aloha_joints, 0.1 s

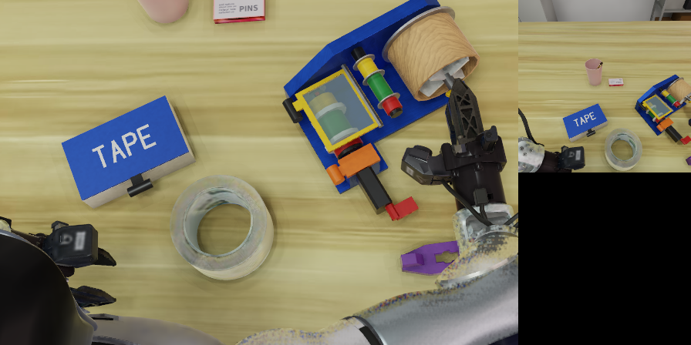R joints -46 -61 113 37 14 -14 -68, 338 -289 104, 99 16 0, 0 1 -100, 18. L joints -52 86 -86 -42 -54 27 -21, 126 90 81, -6 -58 -81, 96 18 -20, 39. Camera 1 -204 877, 30 15 -94, 6 -99 -14
[-0.900, 1.508, -1.494, -0.739, -0.943, 0.473, -0.358, 0.47, -0.802, -1.068, 1.970, 0.643, 0.246, -0.238, -1.183, 0.21]

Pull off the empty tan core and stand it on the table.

[-0.900, 1.508, -1.494, -0.739, -0.943, 0.473, -0.358, 0.48, -0.817, -1.052, 1.962, 0.670, 0.252, -0.243, -1.154, 0.20]
